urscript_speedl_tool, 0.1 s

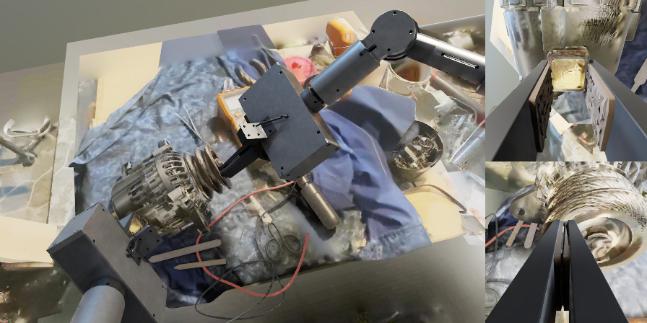R -19 517 274, -69 66 -29, -39 0 92, 0. L -166 533 181, -13 72 68, 50 64 -58, 20. Camera 647, 0 87 49, 100 0 0

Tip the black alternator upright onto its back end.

speedl(in_tool([0.006, 0.003, -0.001, 0.00, 0.00, 0.00]), a=5) # right
rq_move(255) # right
speedl(in_tool([0.001, -0.002, -0.002, 0.00, 0.00, 0.00]), a=5) # left
rq_move(255) # left
